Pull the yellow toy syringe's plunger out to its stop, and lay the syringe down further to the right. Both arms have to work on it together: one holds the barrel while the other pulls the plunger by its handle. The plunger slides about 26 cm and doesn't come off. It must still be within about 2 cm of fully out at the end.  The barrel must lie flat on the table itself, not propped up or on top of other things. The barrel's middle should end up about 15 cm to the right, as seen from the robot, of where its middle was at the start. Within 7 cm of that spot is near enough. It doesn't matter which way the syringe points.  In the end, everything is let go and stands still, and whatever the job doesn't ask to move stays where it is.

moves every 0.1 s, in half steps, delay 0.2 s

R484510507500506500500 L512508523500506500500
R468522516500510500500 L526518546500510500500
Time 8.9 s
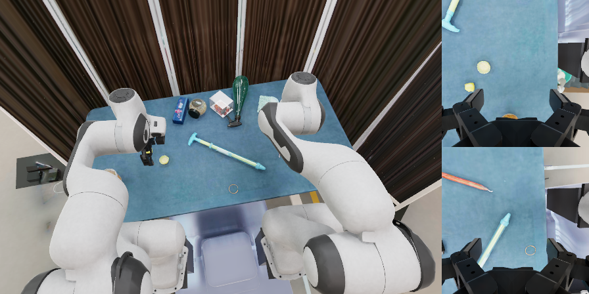C560 R552716379498600495506495400085e562628265 L427715367499600498509498400085e437629251

R453534524500516498500 L540528567500516500500
R439548529500518498500 L551540583498522500500
R433558530498520500500 L556546590494524499500
R447550520496516499500 L545540572492518498500
R449550521496516501500 L545542572493516497500
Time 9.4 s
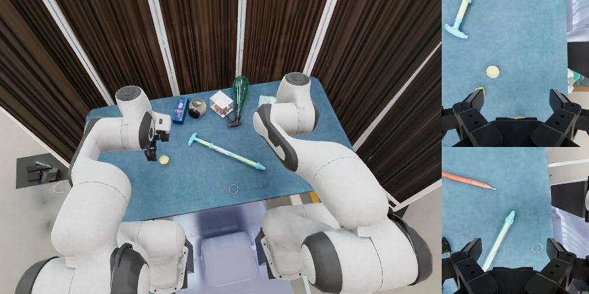C560 R547719383498600498499498400085e561627268 L432718375498600501501501400085e436626258

R447550522498518502500 L545542576494518497500
R440554525500520502500 L551544583497520495500
R450544519498516500500 L543536565497516495500
R450550517498516500500 L546540566497516495500
R450554519498518500500 L550544571497518495500
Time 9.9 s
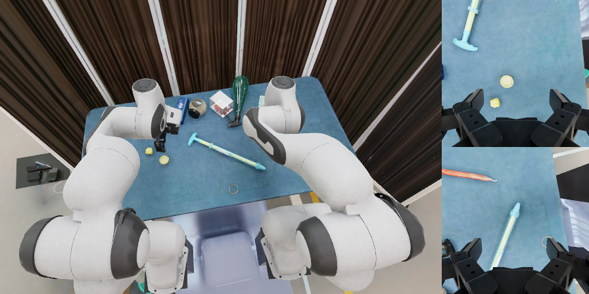C560 R539726387499600498489498401085e559624276 L438724388498600500491500400085e435622274

R443560522498520502500 L554550578497520495500
R452550515498514502500 L545542562495516495500
R454556516498516502500 L547548564495516495500
R454558518498518502500 L546554568497518495500
R449564521498520502500 L550558577497520495500
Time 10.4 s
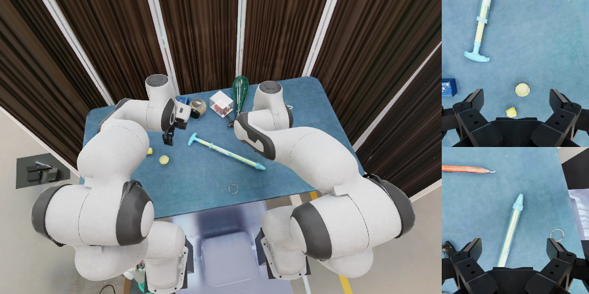C560 R533733390500600499481499402085e557622283 L444730397498600500482500402085e436621287

R457554514498516502500 L544550559497516495500
R457558514498516502500 L543556561496516497500
R459562514498518502500 L543562563496518497500
R456568518498520502500 L546568570498520498500
R463556513498516502500 L536556556498516498500
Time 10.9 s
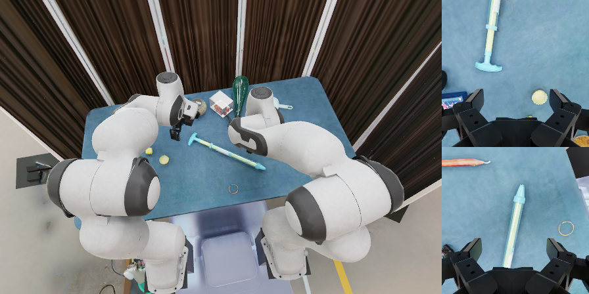C560 R528742392500600500472500404085e555621292 L450737407499600500473500404085e437622301

R467562514498516500500 L534564555498518498500
R471566515498518500500 L532572555498520500500
R470574517498520498500 L535580560498522500500
R479562514498514498500 L527566548498516500500
R481566513498510498500 L524574543498514502500
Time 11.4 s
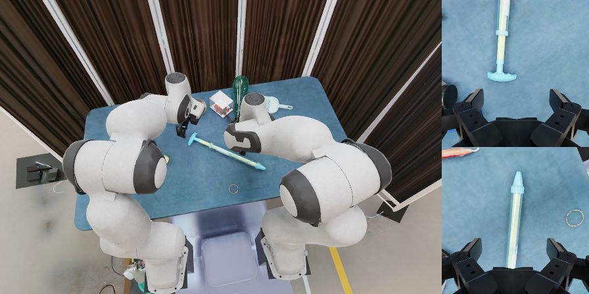C560 R523751394499600500462500408085e553621302 L456747416500600500463501407085e438626314

R487564514498508498500 L519576538500512502500
R490564512498508498500 L518576536500510502500
R490560510498506498500 L518572532500510502500
R490548510 L516558525500508502500
R492542509 L512550521500508502500
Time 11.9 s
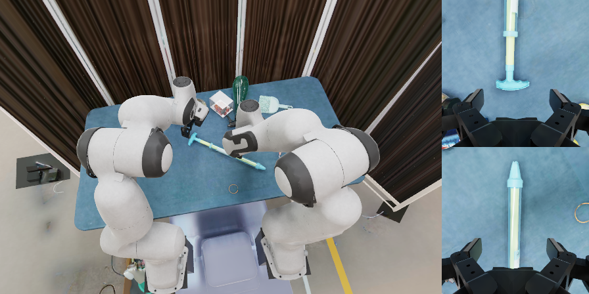C560 R520761395500600500456500410085e552622312 L459759422501600500458500409085e440631325

R492536509 L509542516500506502500
R495532507 L506536513
R495530507 L506534511
R497528507 L506532511
R497528507 L504534511
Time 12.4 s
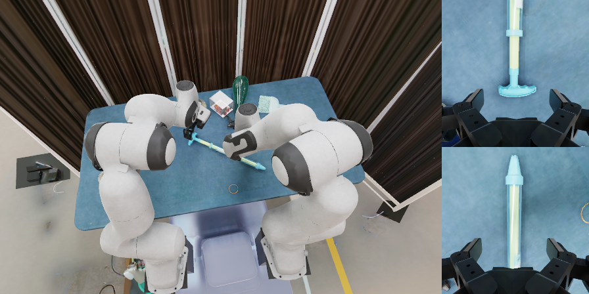C560 R519766395500600500456500410085e551624318 L461766424501600500457500410085e440634331

R497528507 L504534511
R497528506 L504532509
R497524506 L504526509
R497518506 L504520509
R497514506 L504516509
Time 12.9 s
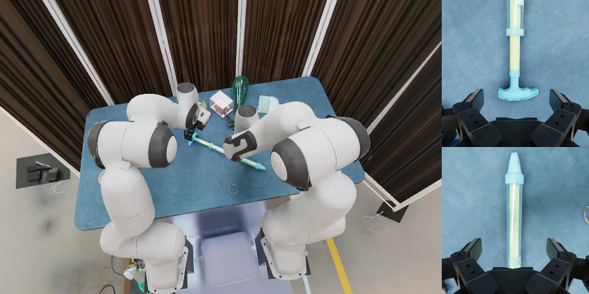C560 R519769395500600500456500410085e551624321 L461769424501600500456500410085e441636333

R497512506 L504514509
R497512506 L505512507
R497510504 L503510505
R498506502 L502506502
hold
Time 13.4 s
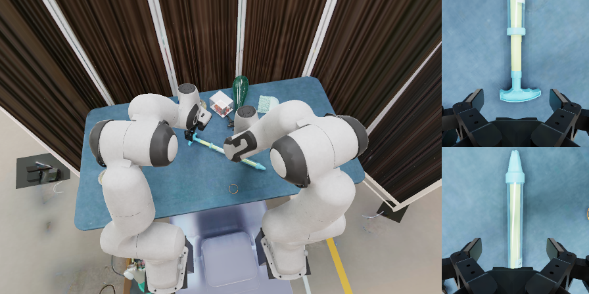C560 R519771396501600500455500411085e551625323 L461771425500600500455500411085e441637334

hold
hold
hold
hold
hold
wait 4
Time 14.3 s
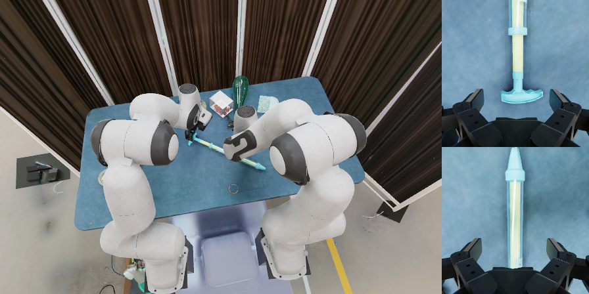C560 R519772396500600499455500411085e551625324 L462772426500600500455500411085e441637335

hold
hold
hold
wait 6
L499502496
R503500496 L499502496
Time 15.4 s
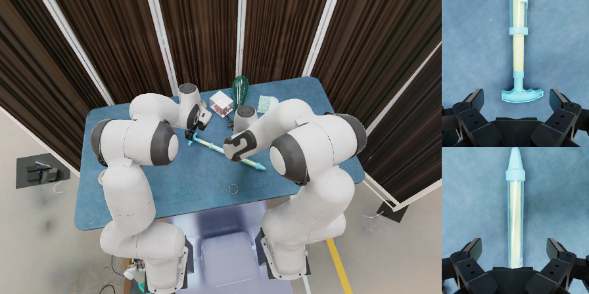C560 R519771397500600500455500411085e551625324 L462771426500600500455500411085e441637335

R501502496 L499502496
R501502496 L499502496
hold
hold
hold
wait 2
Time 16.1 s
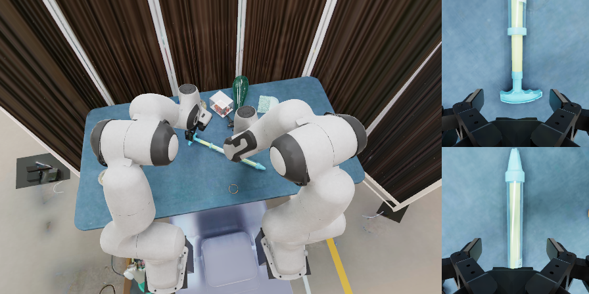C560 R519771396500600500455500411085e551625324 L461772425500600500455500411085e441637335

R500518498 L500516500
R500534498 L500534498
R500536498 L502534498
R498546502500502502484 L504544503500500498484
R497550506499502504484 L505548507500500498484
R495554507497502504486 L506550511502500498485
R492552509 L506548513
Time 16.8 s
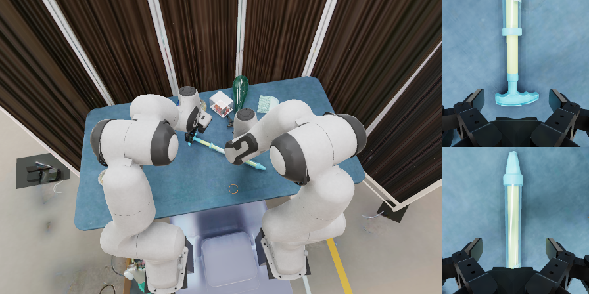C560 R520774395502600501455501411069e551626325 L461774423500600499455499411070e441638336

R492548509 L506544513
R490546510497500504491 L506540513500500498491
R490544512499500504491 L506538513500500500491
R489542514499500504492 L505538515500500500491
R487540514 L505536517
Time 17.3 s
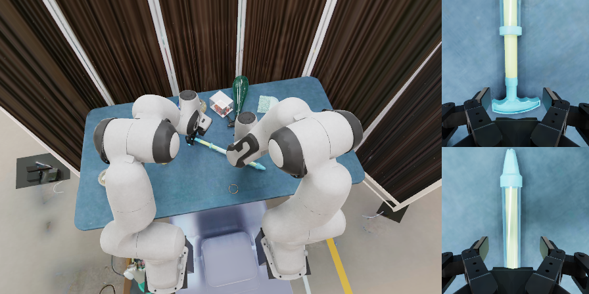C560 R520778394501600500455501411064e551627329 L461779423500600499455499411064e441639338

R488534512498500502487 L507530518502500498487
R488530512498500502487 L506526520502500498488
R487526514500500502489 L506522520502500498489
R487524516 L507520518
R487522516 L507518518
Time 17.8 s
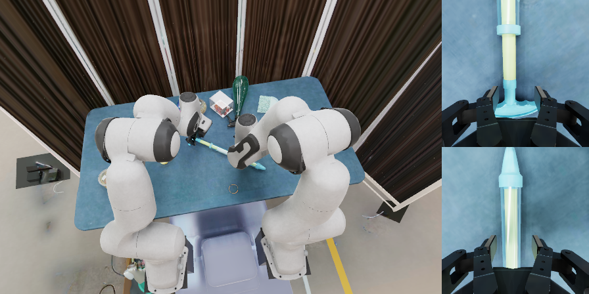C560 R521781394501600500455500411047e551628332 L461781423500600499455499411047e441641339

R487524514 L507518516
R488522510 L505514515
R493520507 L504508513
R495512505 L502502509
R500504502 L501498504
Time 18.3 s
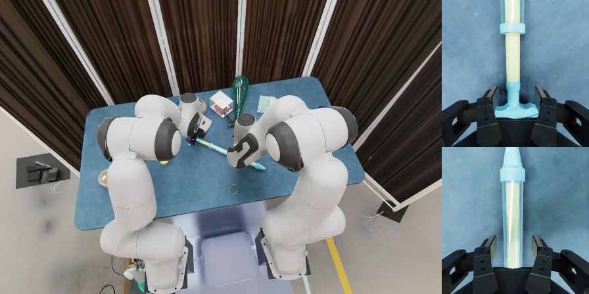C560 R519782395500600500455500411047e550629334 L461784424500600500455500411047e441642341

R502496500500500500460 L500496498500500500460
R502492498500500500460 L501496496500500500460
R502492498500500500460 L499496494500500500460
R502492498500500500471 L499496496500500500469
R503494496500498500475 L499496496500500500483
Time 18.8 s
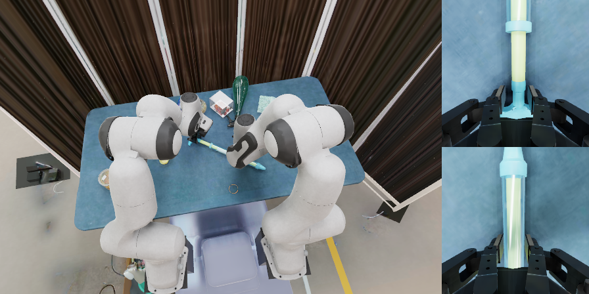C560 R519784396500600499454499411025e549631337 L462784426500600500455500411017e442643342

R503494496500498500475 L499496496500500500483
R503494496500498500475 L499496496500500500483
R503494496 L499496496
R503494496 L499496496
R503494496 L499496496
R503494496 L499496496
R503494496 L499496496
R503494496 L499496494
R501494494 L499498494
R501496494 L499498496
R501498496
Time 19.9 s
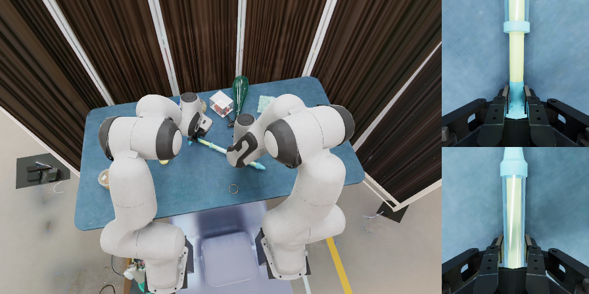C560 R519784396500600500455500411025e550631336 L462784425500600500455500411017e442643342

hold
hold
hold
hold
hold
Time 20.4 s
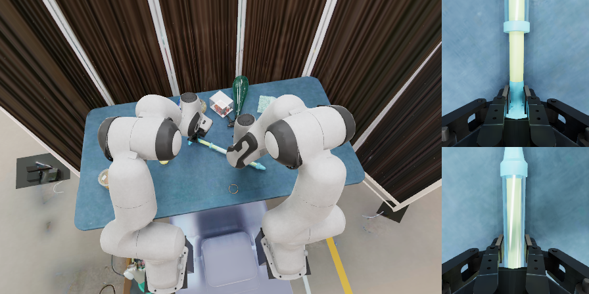C560 R519783396500600500455500411025e550630335 L462783425500600500455500411017e442642341

R502486500 L500488502
R502472500 L500472502
R507460497 L494460499500498500490
R511452496500496498490 L488450498500496500490
R526458493500492498490 L475456493500492500490
R537468489500488498490 L461464491498488500490
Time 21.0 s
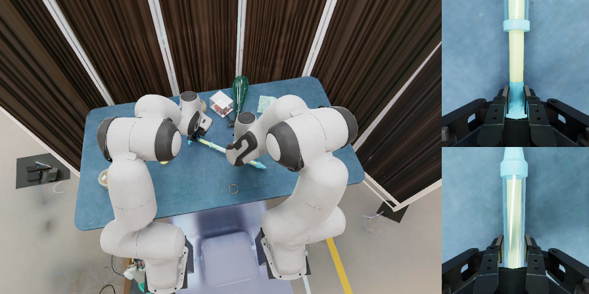C560 R519780396500600499455499411025e550629333 L461781425500600500455500411017e441641340

R551482487500486498490 L444478493498484498490
R561494487500484500490 L432490495498484498490
R567500488500484500490 L423496499498484498490
R569502491500486500490 L422498505498486498490
R570502495502488498490 L421496509498488498490
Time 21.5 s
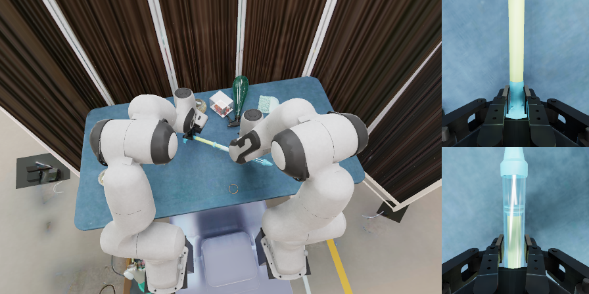C560 R527775395500600499463499407025e552626326 L454776424500600500463500407017e439638336

R569502499502490498490 L422494514500490498490
R569502499502492498490 L422494516500490498490
R569502501502492500490 L423494518500492498490
R553504500 L442494515
R549504501 L448494517
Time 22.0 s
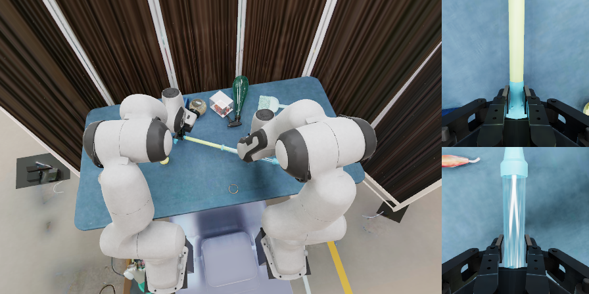C560 R537775394500600498470498405025e555625324 L442776425499600500470499405017e436638336

R544504502502498500490 L453494520501498496490
R542504504 L455494520
R538504505 L463494521
R533504506504500499490 L467494522501500496490
R529504506 L471494523
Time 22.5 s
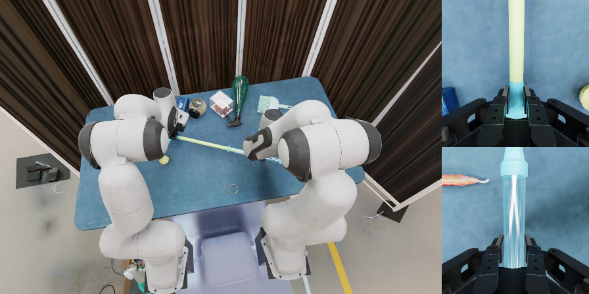C560 R545775394500600498474498403025e556625323 L433776425499600500474499404017e434638336

R529504506 L474496521
R529506506 L474496521499500496490
R526506505 L478498520
R526506505502502500490 L480498521
R525506507 L480498521
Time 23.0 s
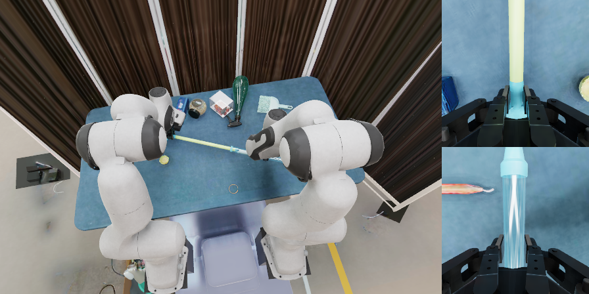C560 R548775394500600498475499403025e557624322 L429775426498600500475500403017e432638336

R521506506 L484500521
R517506505 L486500520
R511506504 L490500519
R509506504 L492502519
R507506503 L494502519
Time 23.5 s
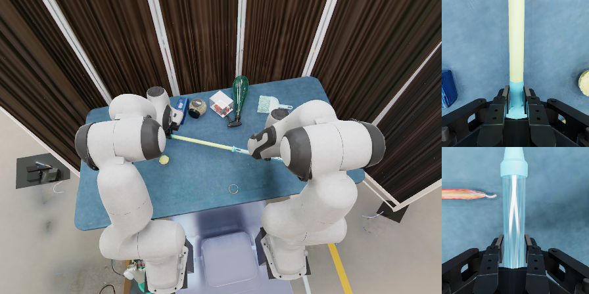C560 R551775394500600499476499403025e558624322 L427775426498600500475500403017e432638336

R505506505 L495502517
R503506505 L493502517
R501506504 L493504515
R502506502 L491504513
R500506502 L490504510
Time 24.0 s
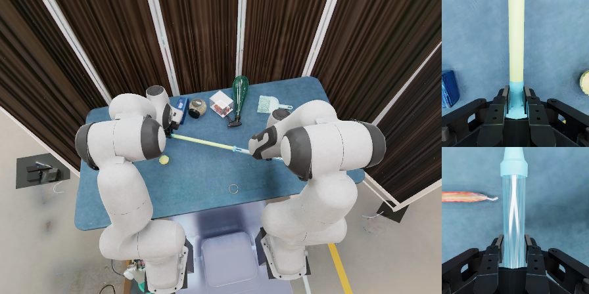C560 R551775395500600499475499403025e558624322 L428775427499600500475499403017e432638337

R500506502 L490504510
R500506502 L490504510
R500512502 L488510510
R499518504 L488516510
R499524504 L488520512
R499524506 L486520511
R498528508 L485522513
R498530510 L483524513
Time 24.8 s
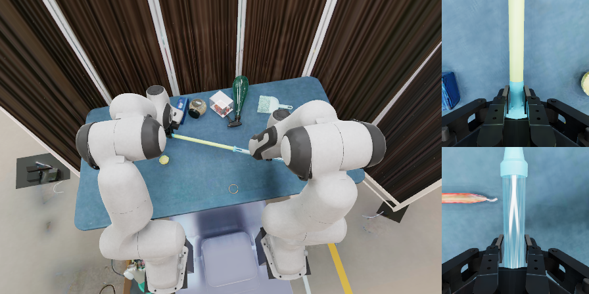C560 R552775394500600499475499403025e558625323 L428776427500600499474499403017e432639337

R498532510 L483526515
R500528512 L485524515
R500530512 L485524515
R501530515 L485526515
R501532515 L482526517
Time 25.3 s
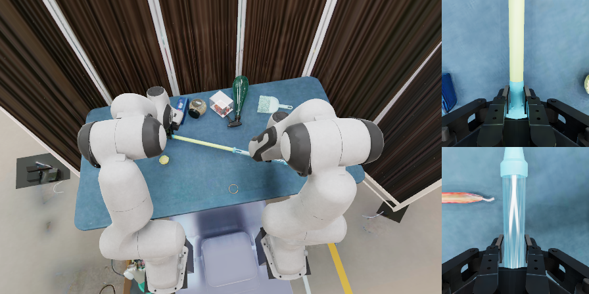C560 R551778394499600499474499403025e558625326 L428778427500600498474498403017e432640339

R501528515 L482522517
R501530516 L483524515
R501530516 L483524515
R501532516 L483526515
R501534516 L483528515
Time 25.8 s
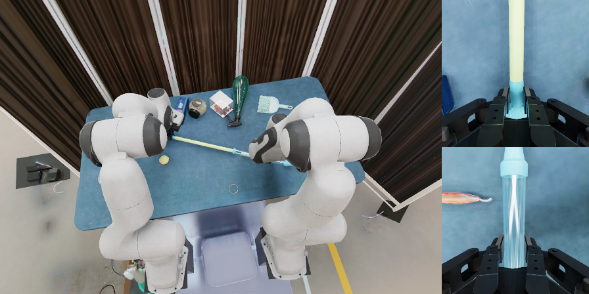C560 R551781394499600499474499403025e559627329 L428781428500600498474498404017e432642341

R501536516 L483530515
R501536516 L483530515
R503538517 L483530515
R503538517 L483530515
R500500500 L500500500500500500490
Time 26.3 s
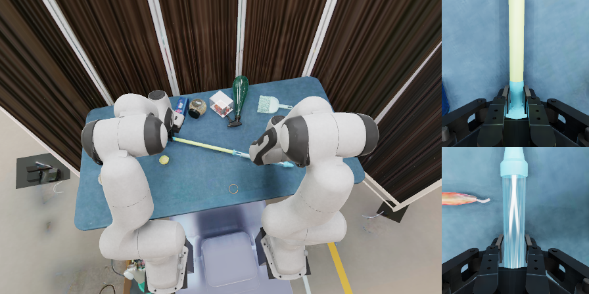C560 R551784394499600500474499403025e559628332 L428784428500600498474498404017e431643342

hold
hold
hold
R500500500500500500526 L500500500500500500534
R500500500500500500526 L500500500500500500534
R500498500500500500530 L500498500500500500538
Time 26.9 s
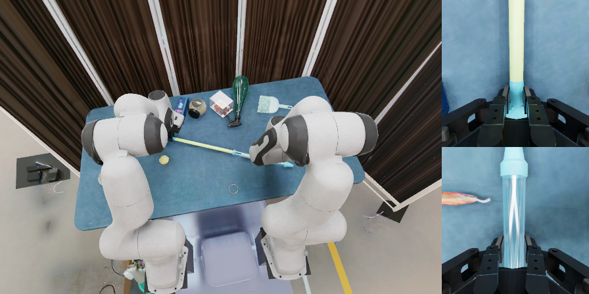C560 R551784394499600500474500403025e559628333 L428784428500600498474498403017e431643342

R500498500500500500521 L500498500500500500529
R496494501500498500510 L504494501500500500517
R493488503 L506490499500500500505
R491464502 L506466499500500500504
R494440501 L504442499
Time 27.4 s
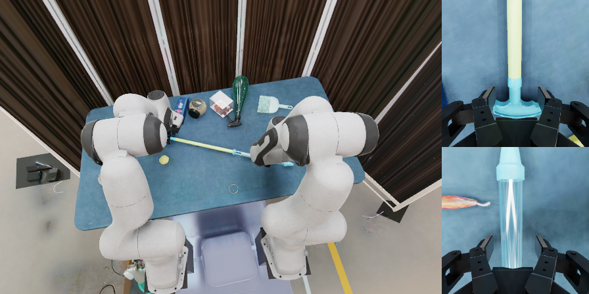C560 R552784394500600500474500404056e559628331 L427784428500600498474498403055e431643342

R496404501500500500521 L503404496500500500521
R496376501502500500521 L503374494500500500517
R494368499502500500527 L503366493500500500524
R493370497504500503515 L504368489500500500513
R489410494504500503509 L505410487500500500509
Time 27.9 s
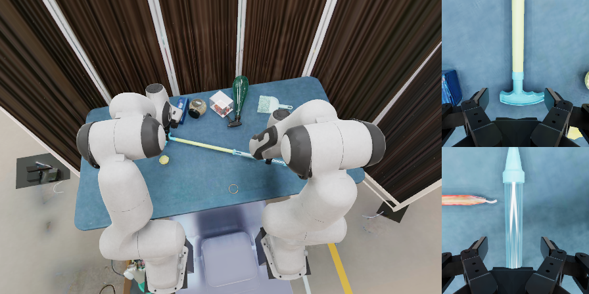C560 R552771395501600499474499403076e557624320 L427770429500600498474498403077e431638337

R487450493 L505452487
R483484491 L504488489
R481502492 L505506487
R480506496497498506500 L504510489
R482504501 L503506493
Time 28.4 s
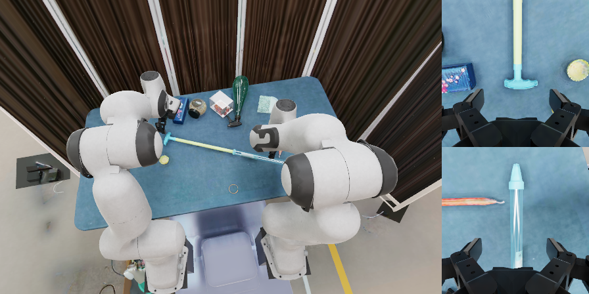C560 R554759394502600501474501404085e555621304 L427758429500600498474498403085e432633329

R485502503
R489500504
R493500505 L499496504
R497500506 L499496504
R501500506 L499498504
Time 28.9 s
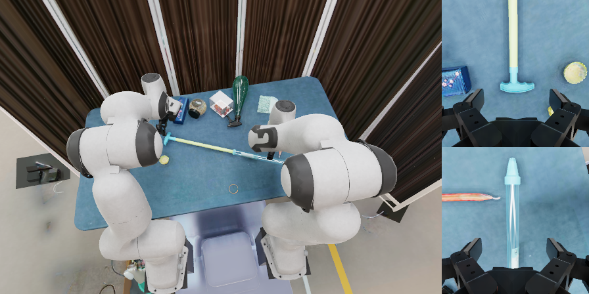C560 R551759393500600500475500403085e555621304 L428760427500600497474497404085e432633329

R501500506
R501502504
R501502504
R502504502
R502504502
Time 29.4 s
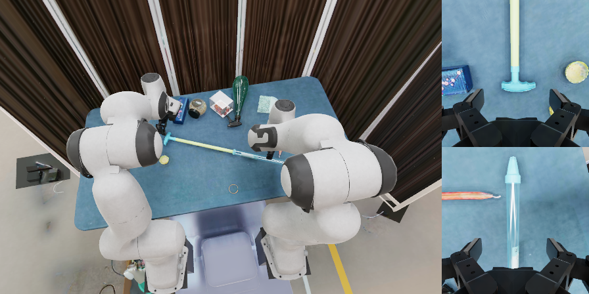C560 R551759394500600500475500403085e555621304 L427759428500600498474498403085e432633329

R502504500
hold
hold
hold
hold
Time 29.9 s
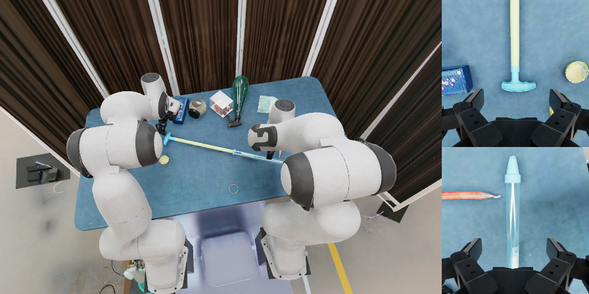C560 R551760394499600499474499403085e555621305 L427759428500600498474498403085e432633329

hold
hold
hold
hold
hold
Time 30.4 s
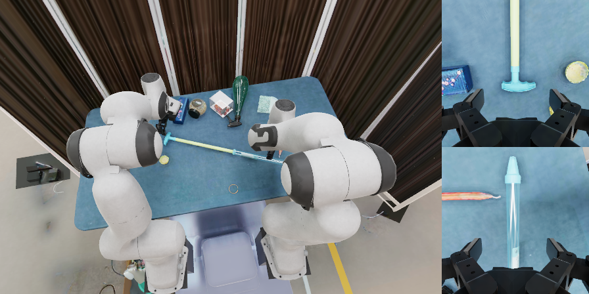C560 R551760394499600499474499403085e555621306 L427759428500600498474498403085e432633329

hold
hold
hold
hold
hold
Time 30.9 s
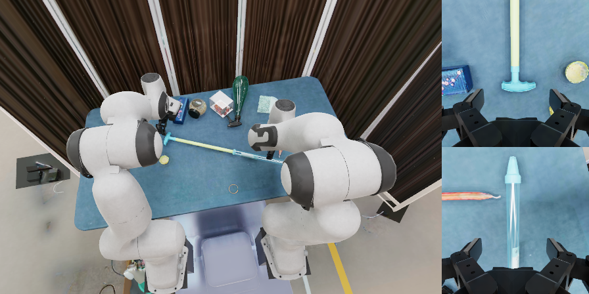C560 R551760394499600499474499403085e555621306 L427759428500600498474498403085e432633329

hold
hold
hold
hold
hold
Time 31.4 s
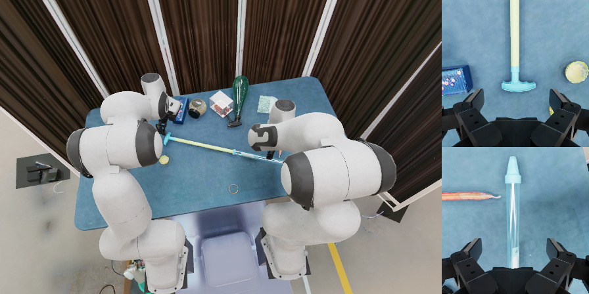C560 R551760394499600499474499403085e555621306 L427759428500600498474498403085e432633329

done
